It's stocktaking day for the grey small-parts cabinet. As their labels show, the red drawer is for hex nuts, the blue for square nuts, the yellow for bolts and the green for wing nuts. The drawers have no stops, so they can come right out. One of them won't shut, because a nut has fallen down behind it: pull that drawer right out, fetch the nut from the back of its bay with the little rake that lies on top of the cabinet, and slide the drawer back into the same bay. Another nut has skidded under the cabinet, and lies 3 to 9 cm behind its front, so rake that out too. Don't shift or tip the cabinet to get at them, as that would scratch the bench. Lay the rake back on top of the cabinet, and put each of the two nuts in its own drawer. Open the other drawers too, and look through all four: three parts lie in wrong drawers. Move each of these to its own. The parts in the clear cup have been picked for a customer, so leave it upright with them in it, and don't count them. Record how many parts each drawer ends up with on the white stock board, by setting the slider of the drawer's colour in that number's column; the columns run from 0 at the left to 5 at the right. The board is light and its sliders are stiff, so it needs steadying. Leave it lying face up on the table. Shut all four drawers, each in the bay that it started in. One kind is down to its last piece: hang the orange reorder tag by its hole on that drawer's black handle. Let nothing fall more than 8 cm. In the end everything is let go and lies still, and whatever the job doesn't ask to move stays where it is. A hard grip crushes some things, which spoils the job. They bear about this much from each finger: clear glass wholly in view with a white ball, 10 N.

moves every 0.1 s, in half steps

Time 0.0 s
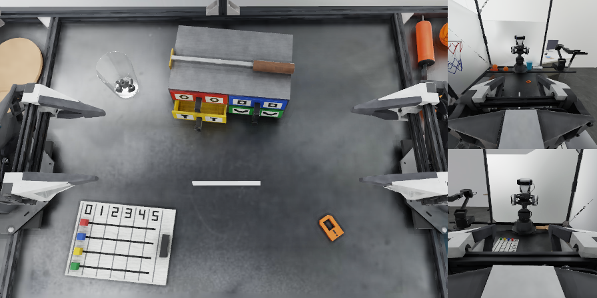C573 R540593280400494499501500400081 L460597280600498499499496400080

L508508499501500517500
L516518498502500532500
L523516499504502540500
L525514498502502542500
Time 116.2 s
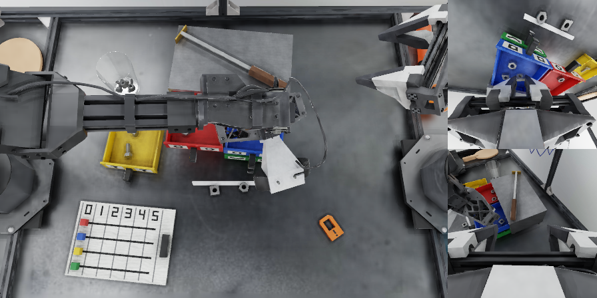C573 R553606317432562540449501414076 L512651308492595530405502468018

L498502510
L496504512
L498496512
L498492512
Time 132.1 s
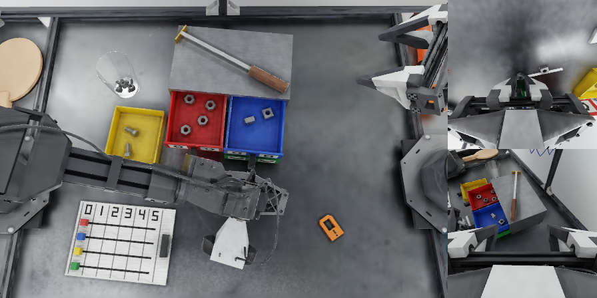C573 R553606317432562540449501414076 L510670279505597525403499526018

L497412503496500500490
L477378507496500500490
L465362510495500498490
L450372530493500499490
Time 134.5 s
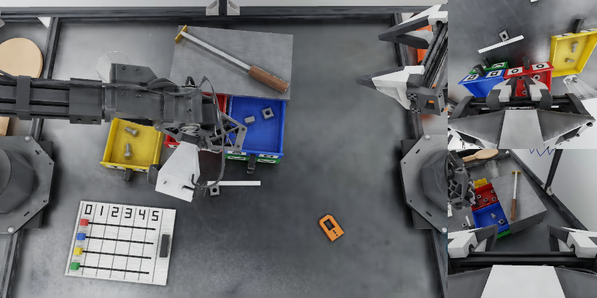C573 R553606317432562540449501414076 L490652300504599514404500528018

L495510515
L495508515
L497508514
L497508514
L496508512
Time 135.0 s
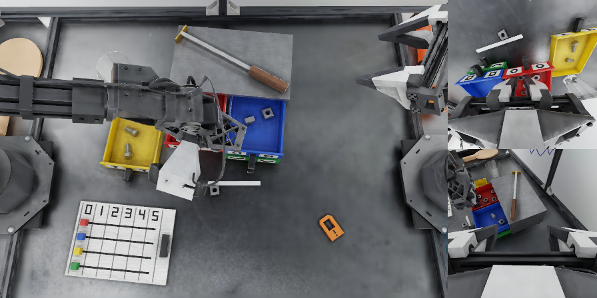C573 R553606317432562540449501414076 L490653301503599515404499527018

L499502509
L500500504
hold
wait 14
L502498499499500498515
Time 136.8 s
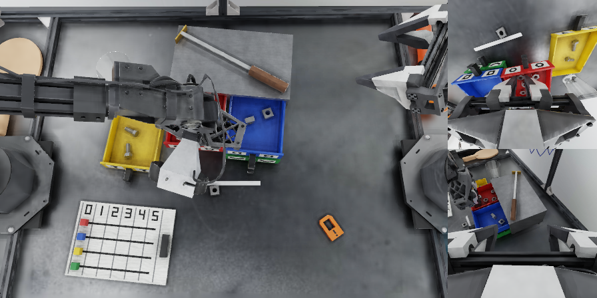C573 R553606317432562540449501414076 L490653302502599515404498527019

L500500500500500500515
L500498500500500500512
hold
hold
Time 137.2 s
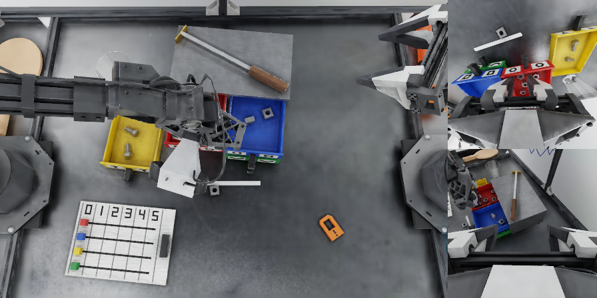C573 R553606317432562540449501414076 L490653302502599515404498527031

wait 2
L501456493502488499500
L503412486506478498500
L511414459507474497500
L516436430507478495500
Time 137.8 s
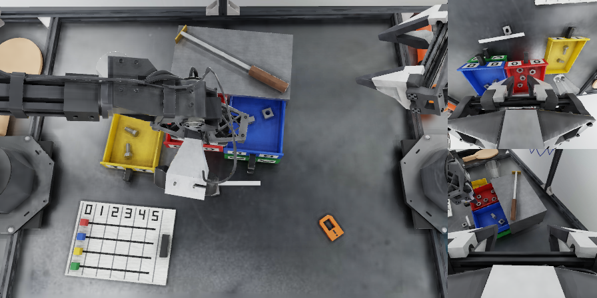C573 R553606317432562540449501414076 L490645301499598518401497513031

L518460414507482495500
L516500424506482498500
L515536437506482498500
L514560446506482500500
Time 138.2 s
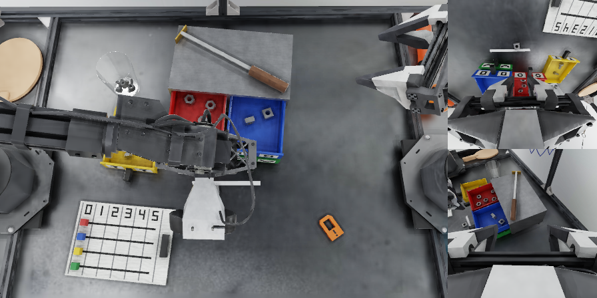C573 R553606317432562540449501414076 L492643288498598521400498500031

L512566452506482500500
L509572453506484500500
L506570458506486500500
L500552470504490500500
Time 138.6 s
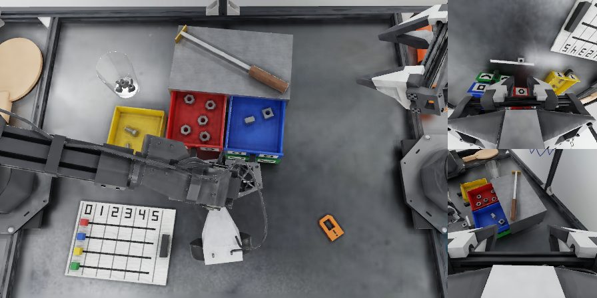C573 R553606317432562540449501414076 L494656280496597525401500486031

L500546478
L498544486501498502500
L499542487
L498530490503500501500
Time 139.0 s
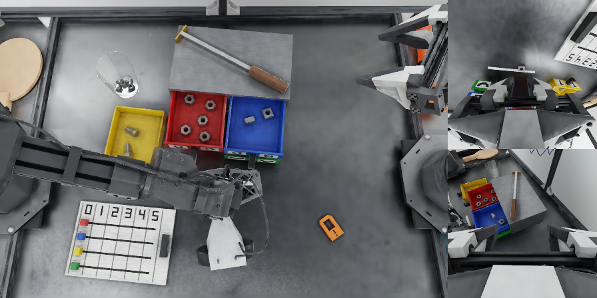C573 R553606317432562540449501414076 L495663279495597525401499484031

L497526493
L495524493
L494522492
L497522493
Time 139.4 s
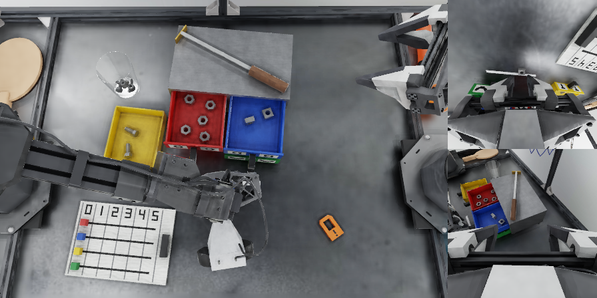C573 R553606317432562540449501414076 L495666279495597525401500483031

L497522493
L497520493
L495518493
L495510493
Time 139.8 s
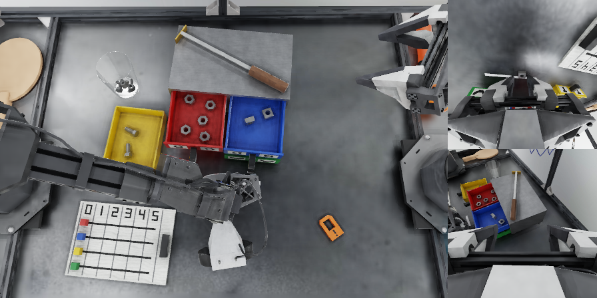C573 R553606317432562540449501414076 L495669278495597525401500483031

L495504493
L495502493
L495502493
L498502494
L498502494
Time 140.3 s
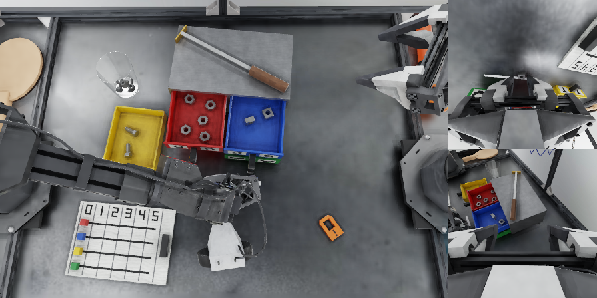C573 R553606317432562540449501414076 L495669278495597526401499484031

L497502497
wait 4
L500502500
L502504499
L500506500
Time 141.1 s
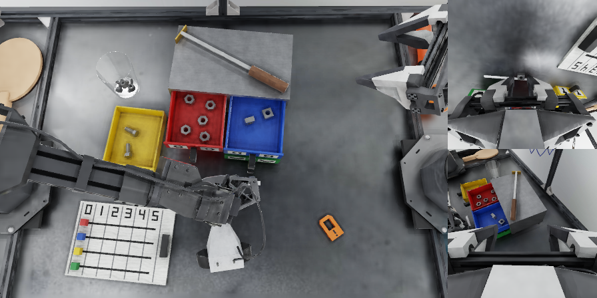C573 R553606317432562540449501414076 L495670278496596526401500484031

L499504498
L497504499498500501469
L497506499498500501469
L498504501500500500482
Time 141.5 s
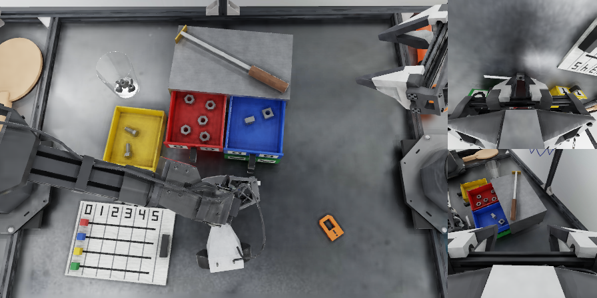C573 R553606317432562540449501414076 L495670278496596526401500484018

L500504500500500500483
L497504499498500501483
hold
L502458504500498500490
L504410509502498499490
L527376528504500498490
L550362546504500494490
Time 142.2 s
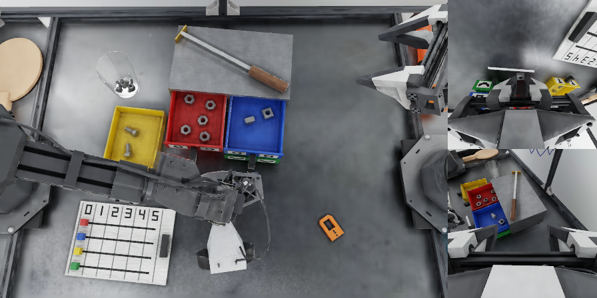C573 R553606317432562540449501414076 L496659279494596527401498485018

L562370565505498491490
L566374576505496491490
L566416574504498494490
L561458574505498496490
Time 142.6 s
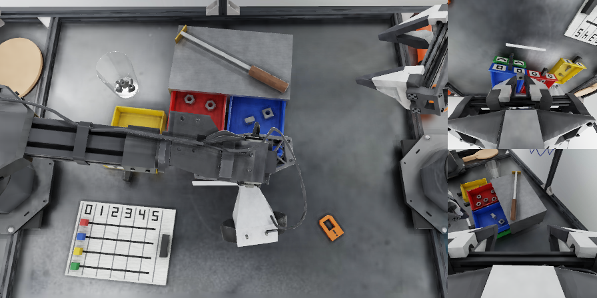C573 R553606317432562540449501414076 L506642290496595530401501485018

L560482570
L542488550
L536504544503498497490
L533512538
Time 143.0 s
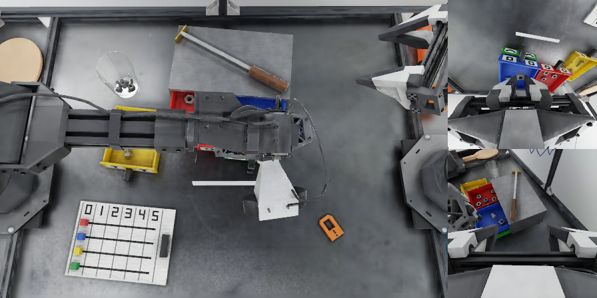C573 R553606317432562540449501414076 L513643298496595531401501484018

L532516536
L530512535503498497490
L520510528
L512508519
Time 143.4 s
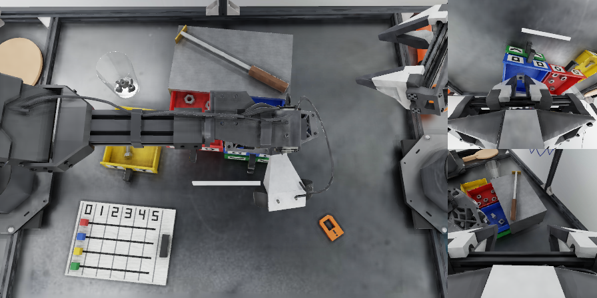C573 R553606317432562540449501414076 L517648302496595531401501484018

L508506510
L506506508
L501510508
L501510508
